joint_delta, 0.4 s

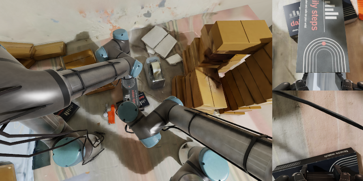R joints 134 -87 137 -150 -99 32, 237 57 44, 24 2 -97, -19 98 -2, 56. L joints 57 -71 109 -118 -102 -43, 461 99 46, -26 -8 -96, -20 98 -2, 56. Camera 81 2 761, 37 5 -93, 7 -100 -3

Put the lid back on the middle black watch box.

R487542461485485496501 L524526457512507536501
